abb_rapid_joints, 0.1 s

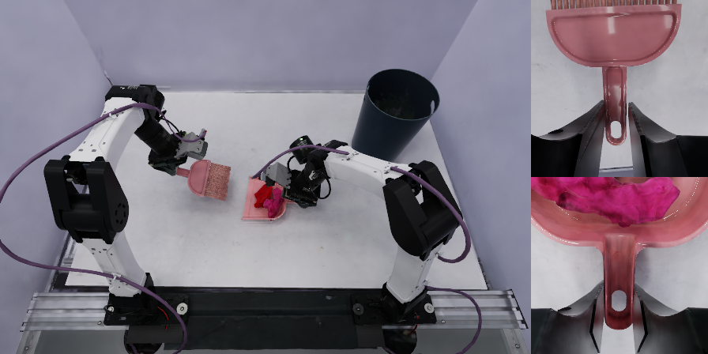R joints 32 107 71 -42 -14 -47, 292 -98 29, 4 31 -95, 99 -15 -1, 24. L joints -3 109 96 -80 23 94, 343 257 129, -7 -38 -92, -99 10 3, 23. Camera -110 11 845, 51 0 -86, 0 -100 0
T_ROB_R: MoveAbsJ [32.1,107.0,71.3,-42.4,-14.4,-47.2], vmax, fine, tool0;
T_ROB_R: g_MoveTo 24.2;
T_ROB_L: MoveAbsJ [-3.1,108.6,95.8,-80.4,22.9,93.7], vmax, fine, tool0;
T_ROB_L: g_MoveTo 22.8;

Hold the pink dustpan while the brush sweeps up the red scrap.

T_ROB_R: g_MoveTo 0.0;
T_ROB_L: MoveAbsJ [-3.7,109.4,97.3,-82.7,23.7,95.4], vmax, fine, tool0;
T_ROB_L: g_MoveTo 0.0;
